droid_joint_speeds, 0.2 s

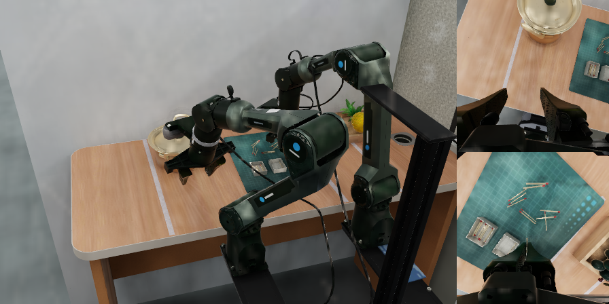R joints 14 104 -65 -2 55 -18, 324 -69 40, 3 1 -100, 57 -82 1, 1. L joints 26 51 -29 -6 52 13, 168 219 112, 37 10 -92, 27 -96 0, 60. Camera -690 379 734, 81 -23 -54, -27 -96 0

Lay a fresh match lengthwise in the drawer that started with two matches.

[-0.04, -0.12, 0.18, 0.01, -0.03, 0.66, 1.00, 0.00, 0.00, 0.00, 0.00, 0.00, 0.00, 0.40]
